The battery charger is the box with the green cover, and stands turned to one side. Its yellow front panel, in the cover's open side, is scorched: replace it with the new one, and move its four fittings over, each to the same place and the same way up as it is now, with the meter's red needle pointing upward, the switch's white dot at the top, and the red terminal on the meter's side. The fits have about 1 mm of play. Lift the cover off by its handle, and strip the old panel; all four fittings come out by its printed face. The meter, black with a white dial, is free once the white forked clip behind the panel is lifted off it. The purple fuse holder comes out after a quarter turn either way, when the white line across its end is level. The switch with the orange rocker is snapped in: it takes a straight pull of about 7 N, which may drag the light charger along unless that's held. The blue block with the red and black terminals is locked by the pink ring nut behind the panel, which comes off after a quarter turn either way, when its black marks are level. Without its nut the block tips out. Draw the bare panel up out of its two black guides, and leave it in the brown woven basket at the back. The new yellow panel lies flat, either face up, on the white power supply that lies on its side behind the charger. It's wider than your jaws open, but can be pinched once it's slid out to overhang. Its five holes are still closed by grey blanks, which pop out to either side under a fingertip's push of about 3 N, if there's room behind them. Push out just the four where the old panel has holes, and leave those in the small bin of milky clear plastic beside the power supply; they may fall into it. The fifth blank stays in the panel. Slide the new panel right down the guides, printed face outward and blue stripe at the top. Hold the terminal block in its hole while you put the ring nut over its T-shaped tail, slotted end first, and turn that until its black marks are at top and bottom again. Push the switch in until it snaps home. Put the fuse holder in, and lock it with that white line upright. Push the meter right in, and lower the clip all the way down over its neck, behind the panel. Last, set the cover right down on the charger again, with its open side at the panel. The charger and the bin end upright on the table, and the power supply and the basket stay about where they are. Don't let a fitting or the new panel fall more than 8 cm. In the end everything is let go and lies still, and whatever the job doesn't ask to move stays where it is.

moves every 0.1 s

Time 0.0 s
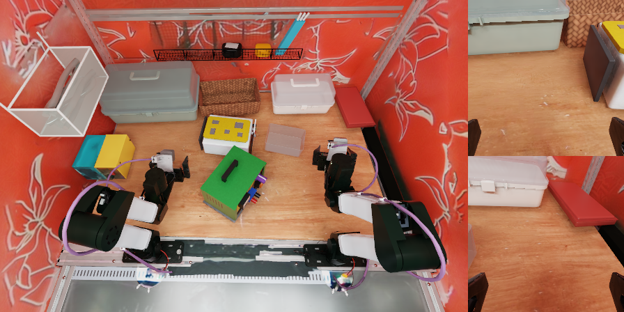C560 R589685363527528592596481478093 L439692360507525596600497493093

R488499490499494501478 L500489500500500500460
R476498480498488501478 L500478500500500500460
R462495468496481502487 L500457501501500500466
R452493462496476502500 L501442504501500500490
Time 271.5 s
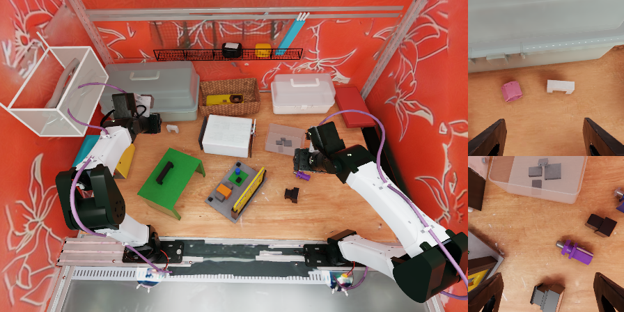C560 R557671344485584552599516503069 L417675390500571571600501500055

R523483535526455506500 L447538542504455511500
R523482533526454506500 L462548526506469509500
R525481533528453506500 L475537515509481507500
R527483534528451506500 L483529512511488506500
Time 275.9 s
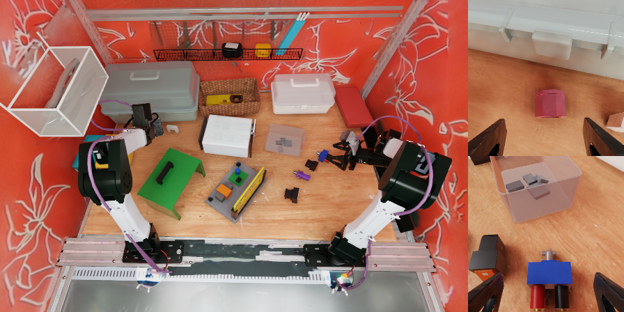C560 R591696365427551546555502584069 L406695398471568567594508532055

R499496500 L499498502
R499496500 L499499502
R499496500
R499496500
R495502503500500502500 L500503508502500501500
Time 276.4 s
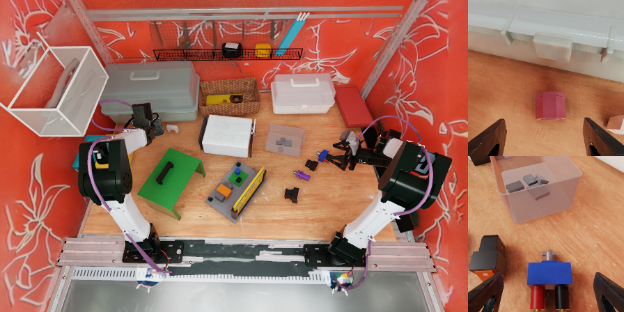C560 R590696365427551546555502584069 L406695398470567568594509533055

R491509506499500504500 L501507515
R491515506499500504500 L501516512
R492520506499500503500 L500520508500500500500
R496523505498501502500 L499514508
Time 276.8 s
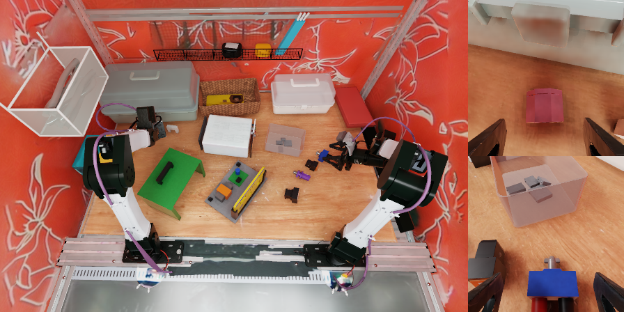C560 R588699366426549546554503584069 L407702399470569566594510532055

R497523505 L498512507502500499500
R498523506 L498513506
R498525506498501499500 L498515505501501500500
R499520504 L498510504
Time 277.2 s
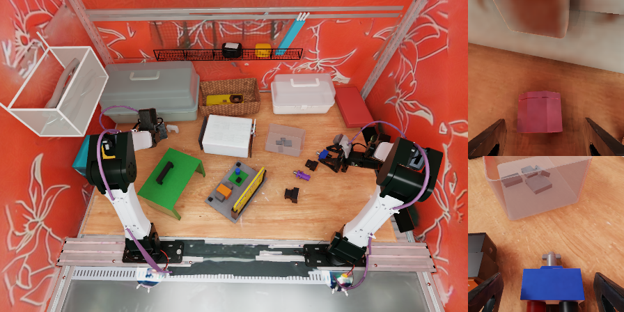C560 R587704367425549546554504584069 L406706401470568567594509532055

R500514503 L498505503
R503509502500501499500 L497501500
R505508501 L497500499500499500500
R504508500 L497501498
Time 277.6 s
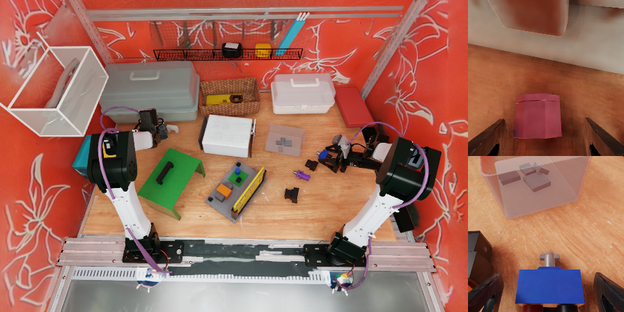C560 R587705368426548546554503584069 L406707402470568567594509532055

R503508500 L498501498
R502508500 L497501498
R502508500 L497501498
R502508500 L497501498
R502508499 L497501498
R502508499 L497501498
R502508499 L497501498
R502508500 L498501499
R502508499
R502507499
R502505500
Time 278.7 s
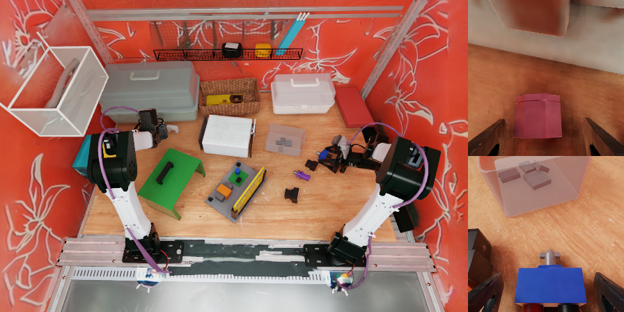C560 R587706368426548546554503584069 L406707402470568567594509533055

R503505500
R503504500
R502504500
R503504500
R503504500
R502504500
R503505500
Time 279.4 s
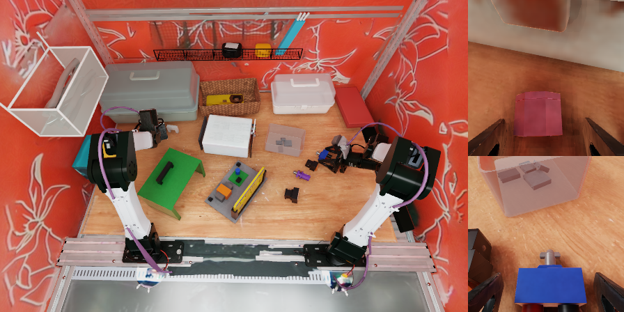C560 R587706368426548546554503584069 L406707401470568567594509533055

R502505500
R502505500
R502505500500500500460 L500499500500500500460
R503505500500500500460 L500499500500500500460
R502504500500500500460 L500499500500500500460
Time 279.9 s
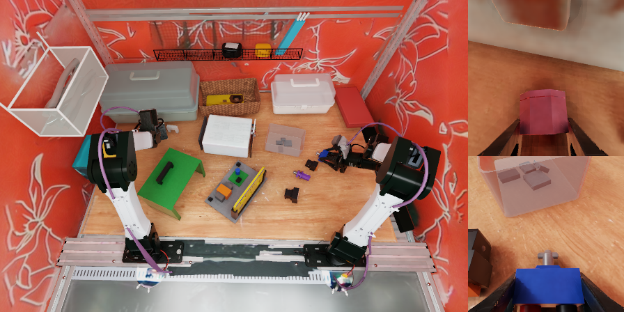C560 R587706368425548546554503584043 L406707401470568567594509533032

R503505500500500500460 L500499500500500500469
R503505499499500500460 L500499500500500500469
R503505500499500500460 L500499500500500500469
R504490501500500499490 L501481503502501499490
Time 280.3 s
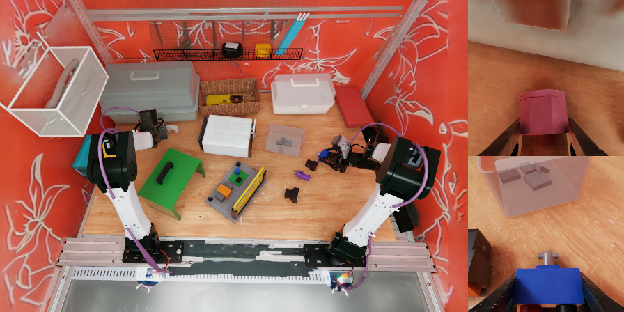C560 R586706368425548546554503584043 L406707401470568567594509533032

R506475503501501498490 L503464505503502499490
R506454503 L503443505503502499490
R507433505502501498490 L503423505504502499490
R495424494501501496490 L506400505506505499490
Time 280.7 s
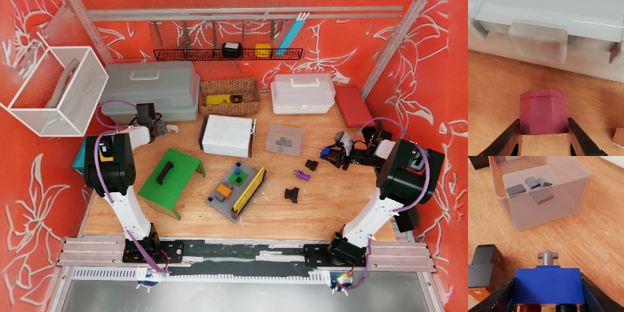C560 R586696368425548546554503584043 L406697402470569566594510532032

R480428479498502496490 L509391501505508499490
R458452457496502498490 L530413479501523499490
R444477443495503499490 L550439460497537500490
R439498438494504500490 L566472444495550501490
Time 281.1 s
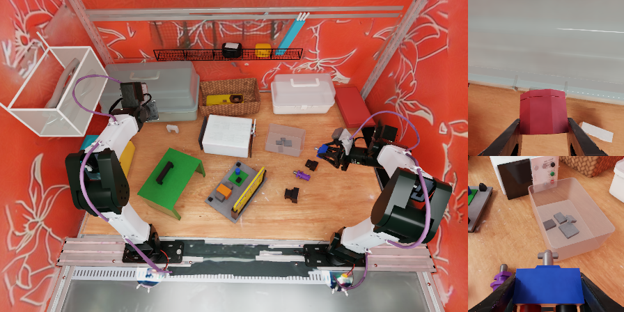C560 R573680354425548546553501585043 L412669398482565573598508517032

R445503446496506498490 L575491440496557501490
R452499458500507497490 L579502441498561500490
R456497464501508497490 L582502444500563500490
R459496468501510498490 L584496446502565499490
